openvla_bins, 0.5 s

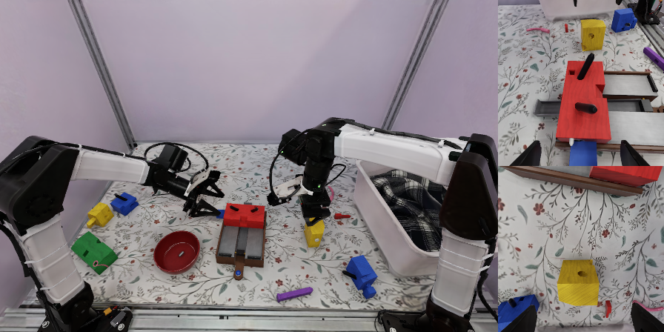R 158 120 648, -1 75 66, -8 -66 74, 85. L -93 112 708, 87 43 25, -8 62 -78, 70. Camera 649, -1 -77 -64

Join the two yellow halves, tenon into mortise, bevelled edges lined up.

137 140 139 127 144 111 233 128 128 128 127 128 128 187
